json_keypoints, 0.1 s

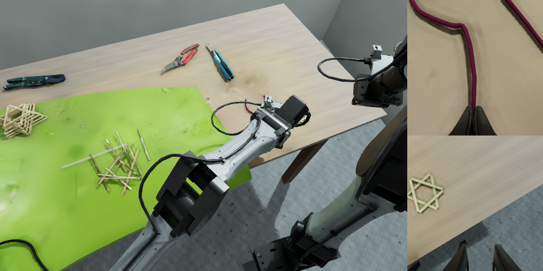R 296 -506 163, 30 -13 -95, -41 -91 -1, 22. L 337 -271 22, 46 -19 -87, -47 -88 -6, 4. Camera 0 8 717, 48 -13 -87, -26 -96 0
{"right": {"points": [260.0, -490.6, 276.1, 304.3, -487.0, 162.7, 287.0, -524.8, 162.4]}, "left": {"points": [282.0, -247.8, 125.9, 331.7, -281.2, 21.2, 343.0, -259.9, 22.5]}}

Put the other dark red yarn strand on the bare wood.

{"right": {"points": [260.1, -490.6, 276.3, 304.4, -486.7, 162.9, 287.0, -525.0, 162.5]}, "left": {"points": [277.2, -250.4, 134.7, 323.0, -285.2, 28.9, 332.6, -267.6, 29.1]}}
